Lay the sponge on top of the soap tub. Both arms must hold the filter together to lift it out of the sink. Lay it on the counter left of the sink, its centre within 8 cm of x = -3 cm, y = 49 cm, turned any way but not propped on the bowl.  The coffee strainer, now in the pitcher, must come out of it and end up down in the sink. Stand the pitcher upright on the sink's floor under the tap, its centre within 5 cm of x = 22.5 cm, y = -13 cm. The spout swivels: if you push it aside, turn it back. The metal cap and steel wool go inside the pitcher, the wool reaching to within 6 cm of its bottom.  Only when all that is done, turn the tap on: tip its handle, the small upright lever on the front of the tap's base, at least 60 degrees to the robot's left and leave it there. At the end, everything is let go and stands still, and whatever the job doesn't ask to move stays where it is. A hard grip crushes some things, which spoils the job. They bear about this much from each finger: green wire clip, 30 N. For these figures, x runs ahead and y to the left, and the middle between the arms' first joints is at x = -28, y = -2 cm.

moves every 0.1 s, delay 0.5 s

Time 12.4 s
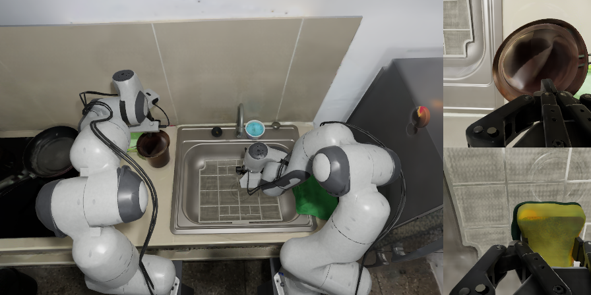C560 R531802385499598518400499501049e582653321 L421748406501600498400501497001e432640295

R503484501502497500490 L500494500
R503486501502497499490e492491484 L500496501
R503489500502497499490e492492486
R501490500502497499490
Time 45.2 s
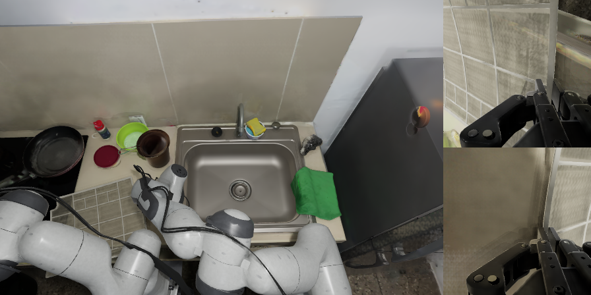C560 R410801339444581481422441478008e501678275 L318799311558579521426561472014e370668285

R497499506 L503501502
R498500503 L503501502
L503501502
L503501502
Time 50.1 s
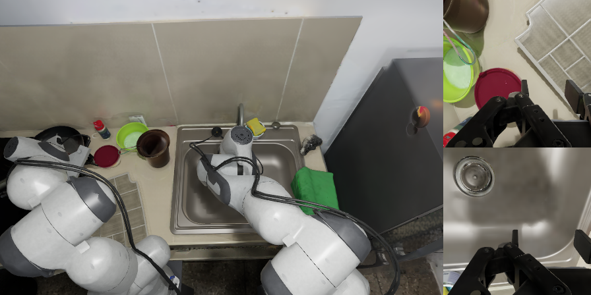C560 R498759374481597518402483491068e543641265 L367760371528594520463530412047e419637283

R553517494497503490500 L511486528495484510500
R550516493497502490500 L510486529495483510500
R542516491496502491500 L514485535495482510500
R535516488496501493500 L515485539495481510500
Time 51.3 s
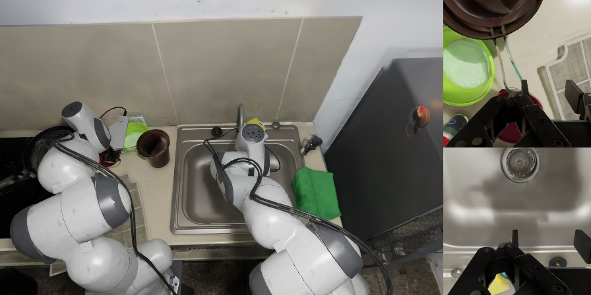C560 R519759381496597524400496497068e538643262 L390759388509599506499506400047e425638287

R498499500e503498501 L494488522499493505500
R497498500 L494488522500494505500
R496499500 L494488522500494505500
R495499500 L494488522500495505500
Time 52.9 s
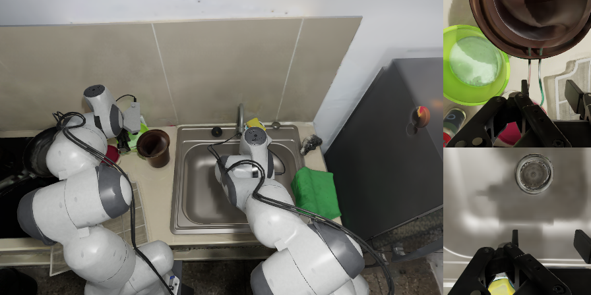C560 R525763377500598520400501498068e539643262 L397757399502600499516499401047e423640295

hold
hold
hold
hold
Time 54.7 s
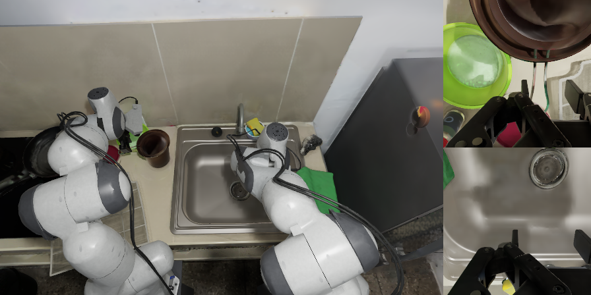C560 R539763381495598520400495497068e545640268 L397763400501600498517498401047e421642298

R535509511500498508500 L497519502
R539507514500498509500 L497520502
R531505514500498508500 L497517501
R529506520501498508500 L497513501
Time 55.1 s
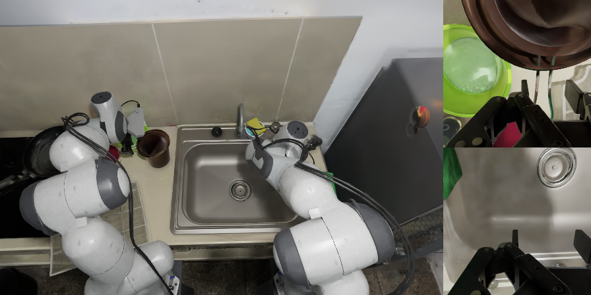C560 R550764383488597519401489495068e552637274 L397769400501600498517498401047e420643301

R527507525501497507500 L497509501
R530508530502496507500 L497506501
R524508526502496506500 L497504501
R519510533503496504500 L498504501
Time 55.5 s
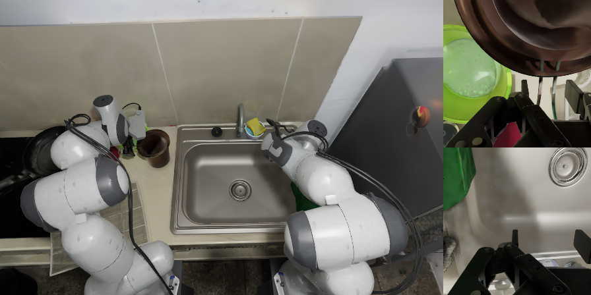C560 R562766385483597519401484494068e559636279 L397773400501600498517498401047e419644303

R513512540504495502500 L499503500
R510513547505494500500 L499502500
R506511539504496501500
R501512541504497501500 L500500500500501499478
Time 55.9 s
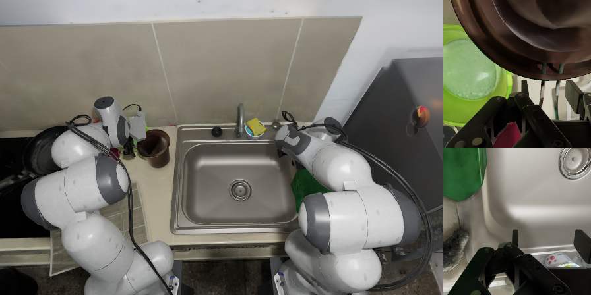C560 R571767391478596520402479492068e568636286 L397775400501600499517499401047e418645303

R497512544505498499500 L500500500500501499478
R493512550506497497500 L500500500500501499481
R491510541505498499500 L500500500500501499490
R489511542505498499500
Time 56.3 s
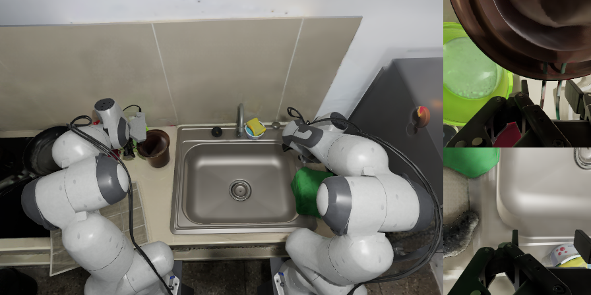C560 R577770400478595522403481486068e578638294 L396776400501600500518500402047e419645304

R492512544505498498500
R493512550506497496500
R492511541505498497500
R492511542505498497500
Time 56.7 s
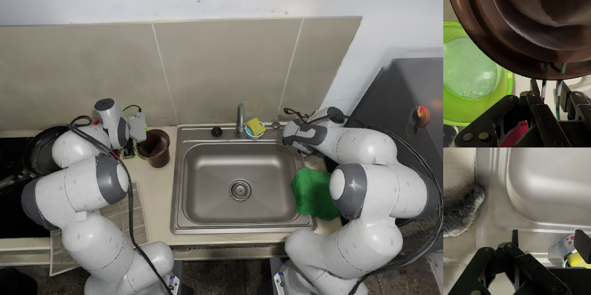C560 R578772412480594526403485481068e587643303 L396776400500600500518500402026e419645304

R493511540504498497500
R494510540504498497500
R494509537504498497500
R495508532504499498500 L502499501
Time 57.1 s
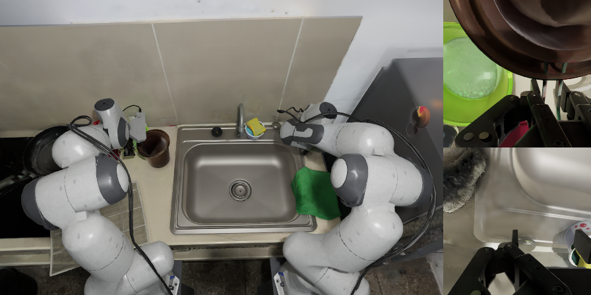C560 R576775423483594531403490476068e590647311 L396776400500600500517500401025e419645304

R496507527503499498500 L501499501
R497506522503500499500
R498504519502500499500
R498504516
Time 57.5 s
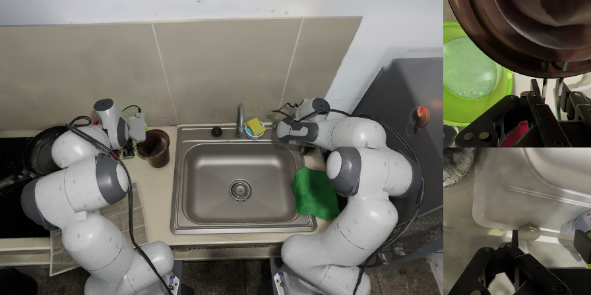C560 R575777433485593534404495473068e591652318 L396776400501600500517500401025e418645304

R498503515502500499500
R498503514
R497504514502500499500
R498503511
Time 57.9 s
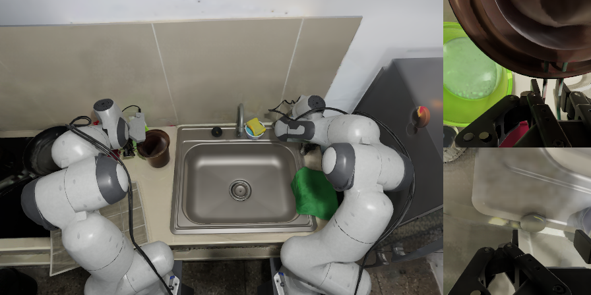C560 R574779440486592537404498470068e590656323 L396776400501600500517500401025e418645304

R498503509
R499502506
R499501505
R499501504
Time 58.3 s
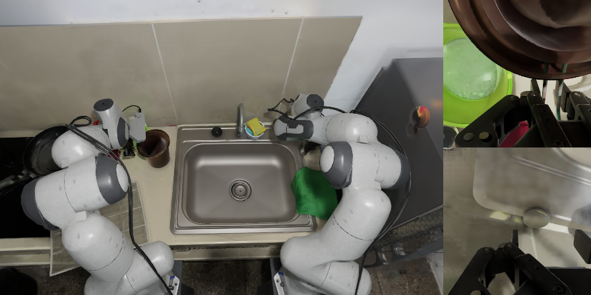C560 R574780443487592538405499469068e590658325 L396776400501600500517500401025e418645304

R499501503
R499501503
R499501502
hold
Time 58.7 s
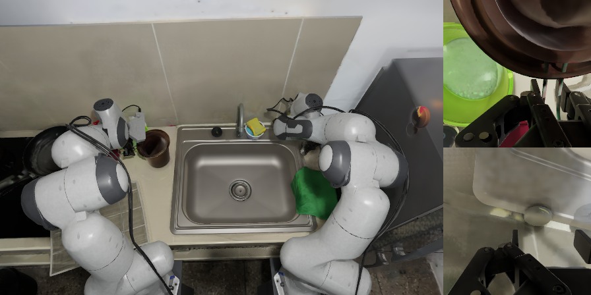C560 R574780445487591538405500469068e590659326 L396776400501600500517500401025e418645304

hold
hold
hold
hold
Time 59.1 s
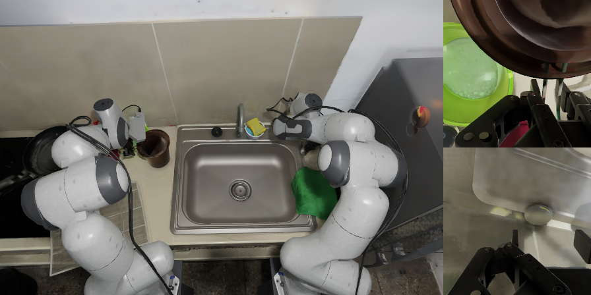C560 R573780446488591539405500470068e589659327 L396776400501600500517500401025e418645304

L500493500
L500485500
L500473500
L500463499
L500448497
L500438496
L500431495
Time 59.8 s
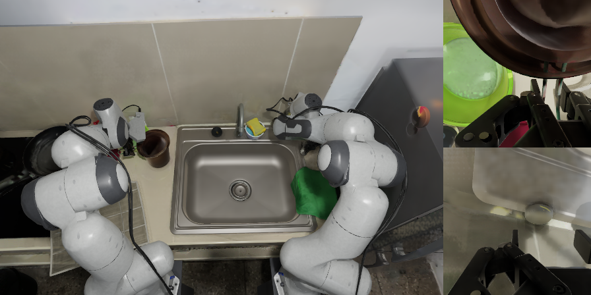C560 R573780446488591539405500470068e589659327 L396776400501600500517500401025e419645303

L501429495
L501429495
L501431495
L501443496
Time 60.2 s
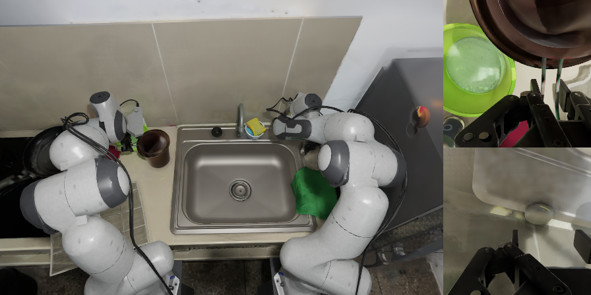C560 R573780446488591539405500470068e589659327 L396767402502600499517499401025e420643300

L500454497
L500472497
L499486498
L499496498
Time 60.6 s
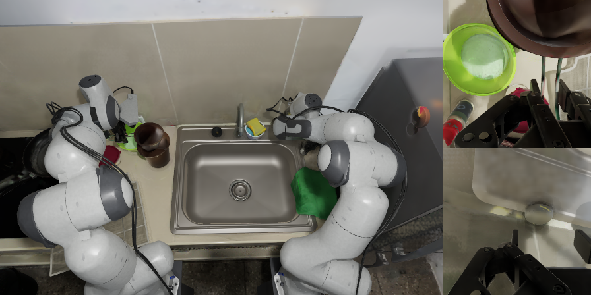C560 R573780446488591539405500470068e589659327 L396746401502600500517499401025e424639293

L499499498
L499500498
L498499498
L498499498
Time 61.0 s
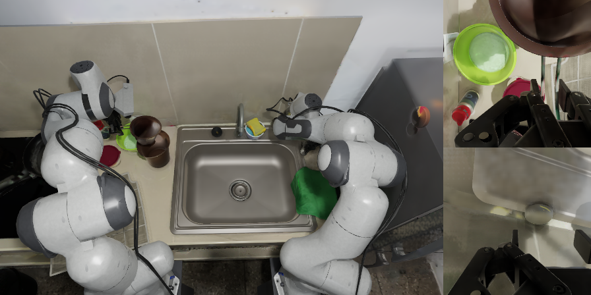C560 R573780446488591539405500470068e589659327 L397733401501600500517500401025e427638288

L499499499
L499499499
hold
hold
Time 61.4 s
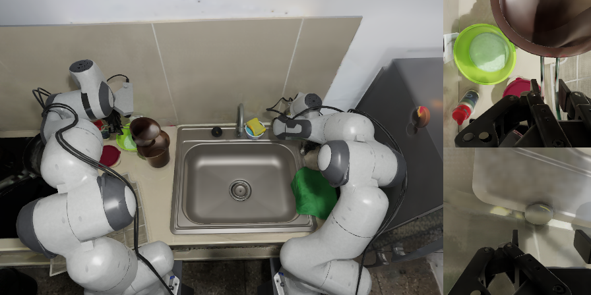C560 R573780446488591539405500470068e589659327 L397732401501600500517500401025e427638288

hold
hold
hold
hold
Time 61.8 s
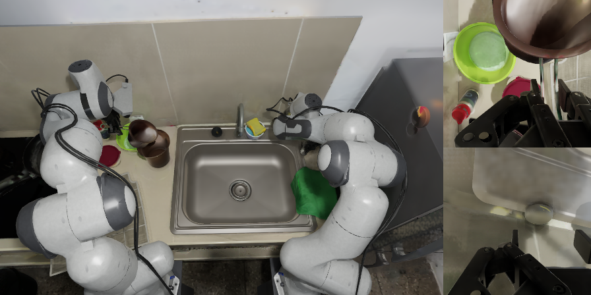C560 R573780446488591539405500470068e589659327 L396732401502600500517500401025e427638288

hold
hold
hold
hold
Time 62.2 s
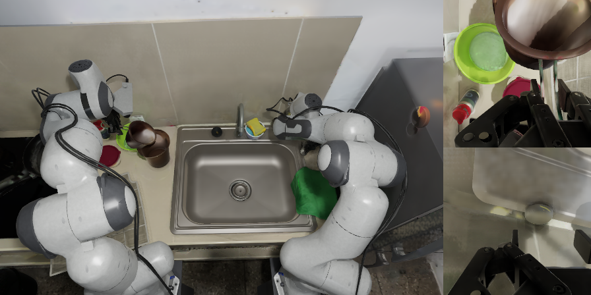C560 R573780446488591539405500470068e589659327 L396732401501600500517500401025e427638288

hold
L501490498
L501477497
L510461493500505500500
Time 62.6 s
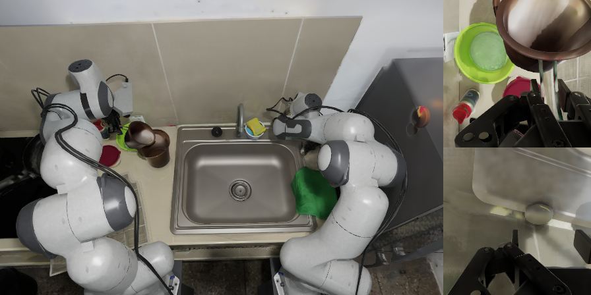C560 R573780446488591539405500470068e589659327 L396732401501600500517500401025e427637287

L519448491499510499500
L532456490499516499500
L541469490499521498500
L533486493499517499500
L534497493499518498500
L536504491499520498500
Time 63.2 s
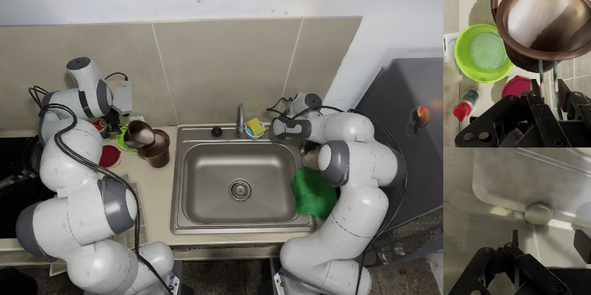C560 R573780446488591539405500470068e589659327 L398727399502600500515500401025e429637285

L529505492499516498500
L533504490499517499500
L537503489499520499500
L529502490499516499500
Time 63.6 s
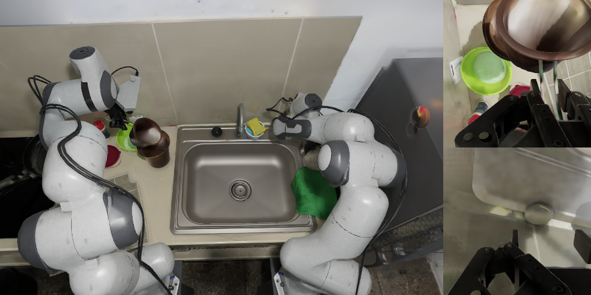C560 R573780446488591539405500470068e589659327 L408716396503600499497499400025e432636279

L533502489499518499500
L536502488499520499500
L529502490500516499500
L533503490499517499500
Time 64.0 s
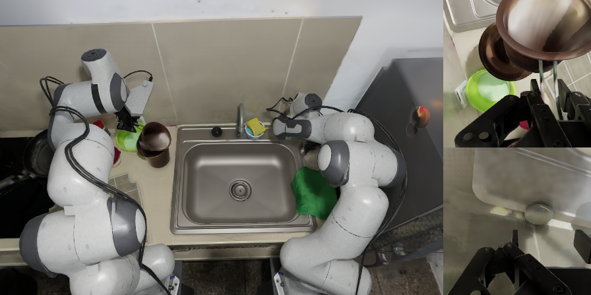C560 R573780446488591539405500470068e589659327 L418718394505600498479499402025e434635277

L536505489499520498500
L528504491499516499500
L532507490499518498500
L535509489499520498500
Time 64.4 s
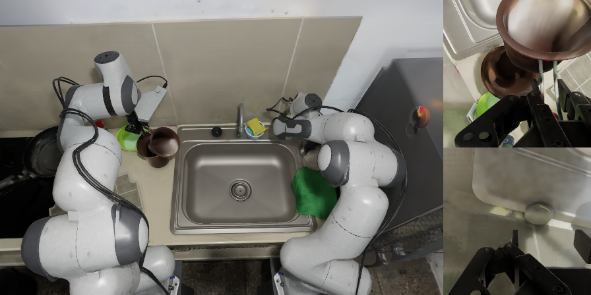C560 R573780446488591539405500470068e589659327 L428718390506600496461499408025e436635274

L527508491499516498500
L531511490498517498500
L533514490498519497500
L527512493498516498500
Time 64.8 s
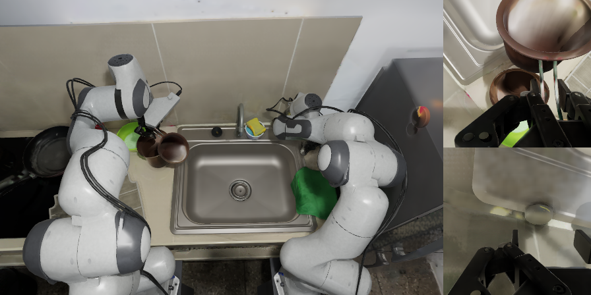C560 R573781446488591539405500470068e589659327 L438719387507600494445499416025e438635272

L530516492498517497500
L532519493498519497500
L526517495498516497500
L528522496498517497500
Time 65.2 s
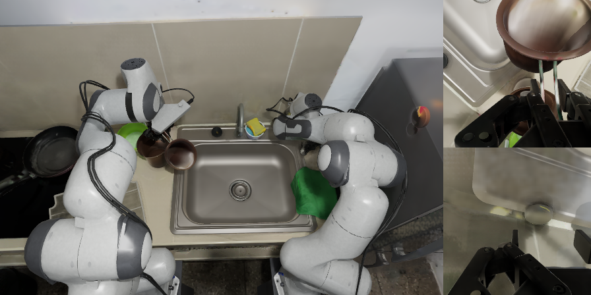C560 R573780446488591539405500470068e589659327 L447722384509599492431500427025e438635271

L531527497497518496500
L527525500498516496500
L529529500498517496500
L531532500497518495500
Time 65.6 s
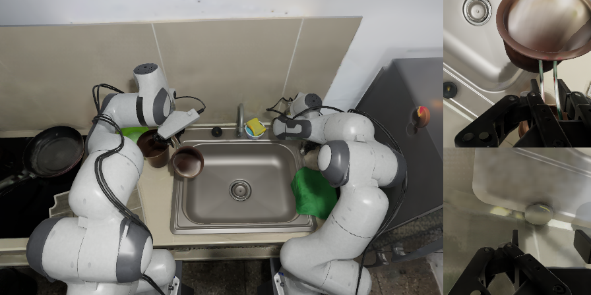C560 R573780446488591539405500470068e589659327 L456726380510599487419500441025e439635271

L527528501498516496500
L528533501497516496500
L529536501497517495500
L528535501497516495500
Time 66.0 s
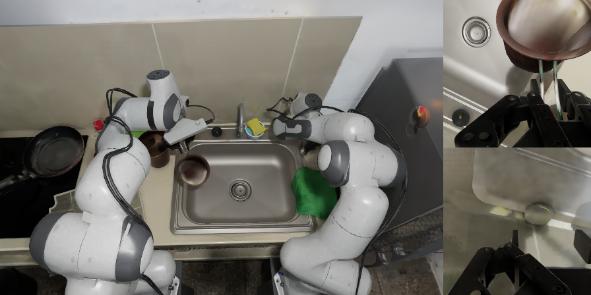C560 R573780446488591539405500470068e589659327 L464731376510598482411501455025e439635273

L527540501497515495500
L526543501497514496500
L524544501497514496500
L522547502497512496500
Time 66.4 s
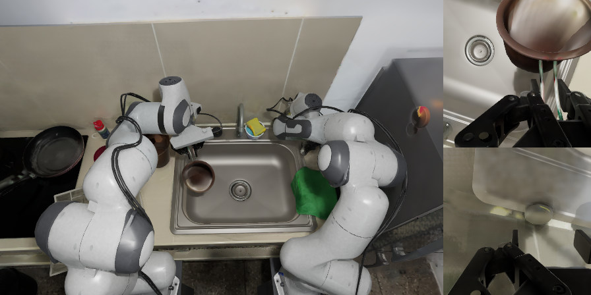C560 R573780446488591539405500470068e589659327 L471739374510597477404504471025e439636278

L519550503497511497500
L515547504497510497500
L512549504497508498500
L508551505498507499500
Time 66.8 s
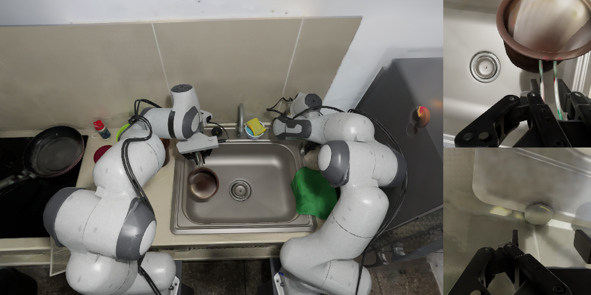C560 R573780446488591539405500470068e589659327 L478749371511595472401507485025e440637285

L506547506499506500500
L505546506499506500500
L505542506499505500500
L504537506499505501500
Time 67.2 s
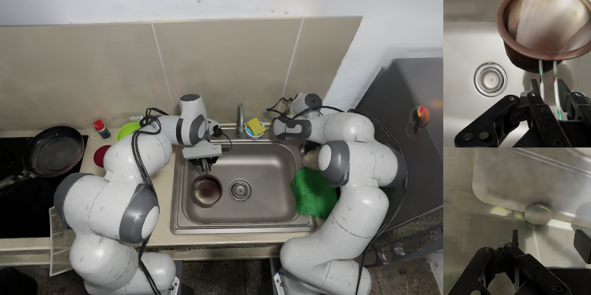C560 R573780446488591539405500470068e589659327 L483762370511594467401510495025e440639293

L503532507499504501500
L503525508500504501500
L503521510501503500500
L503517511
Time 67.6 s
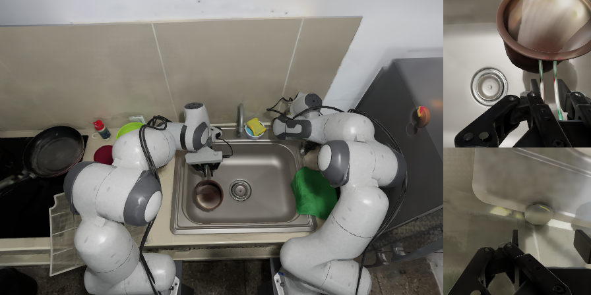C560 R573780446488591539405500470068e589659327 L485775369511593464401511499025e440643302

L503516511501503500500
L502515510
L502515510
L503516511
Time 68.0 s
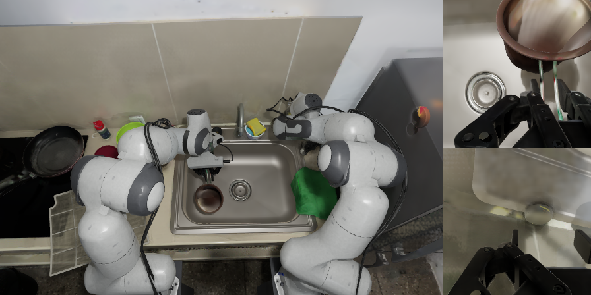C560 R573780446488591539405500470068e589659327 L485783368510592462401511501025e440646308

L503515511500503501500
L503512511
L502509511
L502507511
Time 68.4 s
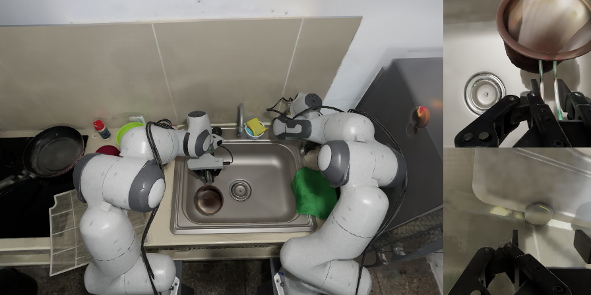C560 R573780446488591539405500470068e589659327 L485786368510592462401512501025e440647310

L501505510
L501505510
L501505509
L502504508
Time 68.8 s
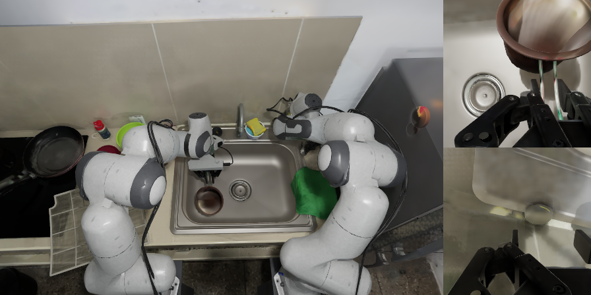C560 R573780446488591539405500470068e589659327 L486789368510591461401512502025e440649312

L502504506
L502502503
hold
hold
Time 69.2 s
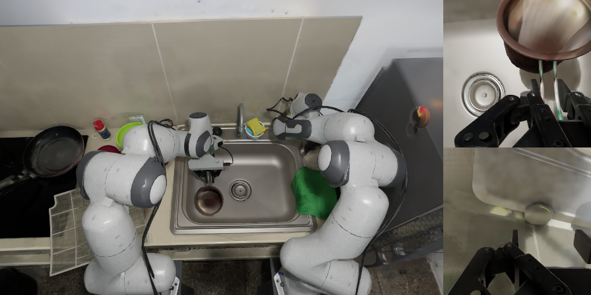C560 R573780446488591539405500470068e589659327 L485789368509592461401511503025e440649313

L499498499
L499498499
L499498498
L499498498
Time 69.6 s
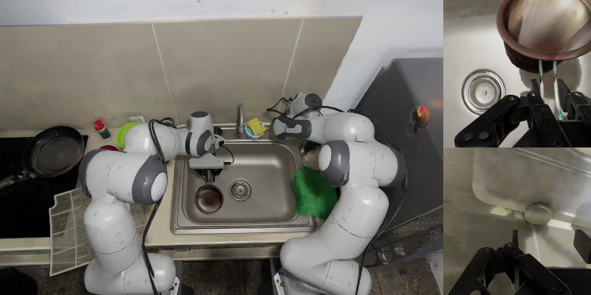C560 R573780446488591539405500470068e589659327 L486790370509592461401511505025e440651315

L499498498
L499498498
L499498498
L499498498
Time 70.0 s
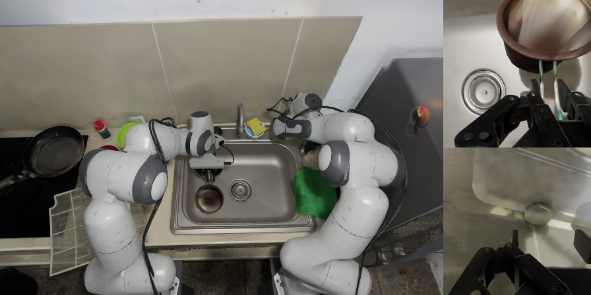C560 R573780446488591539405500470068e589659327 L486791371509592461401511504025e440651315

L499508499500500501500
L499517501500501503500
L500529502501502505500
L502538504501502505500
L505543510501502504500
L506543515500501504500
L505539522
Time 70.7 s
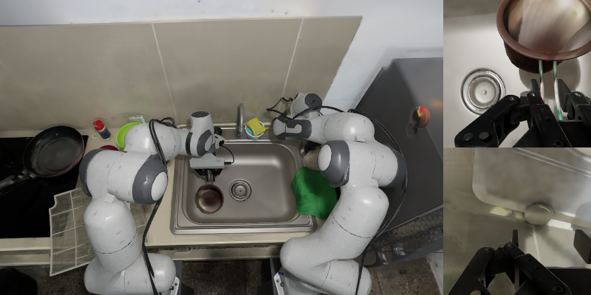C560 R573780446488591539405500470068e589659327 L486791371508592461401510504025e440651316

L505536527500501502500
L505533530
L505533531500501501500
L506533529
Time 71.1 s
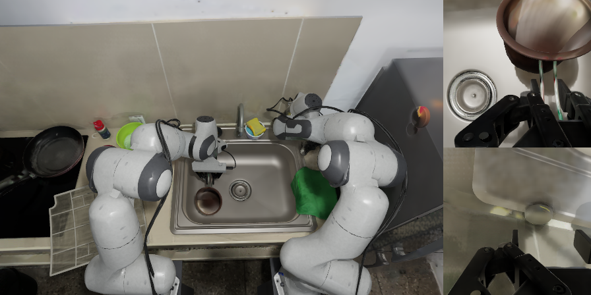C560 R573780446488591539405500470068e589659327 L485798370501592462400504507025e442654319

L506534527
L505534524
L504535522
L503534520
